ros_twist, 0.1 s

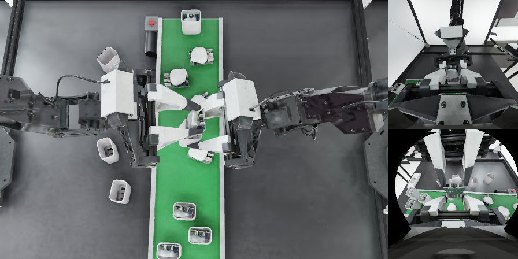R 33 -9 144, -7 88 -47, 100 7 0, 42. L 35 -14 217, 7 -95 -31, -100 -7 -2, 34. Camera -155 -24 817, 28 2 -96, 0 -100 -2

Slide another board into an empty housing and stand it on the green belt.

right_twist: {linear: {x: 0.000, y: 0.000, z: 0.000}, angular: {x: 0.00, y: 0.00, z: 0.00}}
right_gripper: {position: 0.000}
left_twist: {linear: {x: 0.001, y: 0.017, z: -0.056}, angular: {x: 0.00, y: 0.00, z: 0.00}}
left_gripper: {position: 0.000}
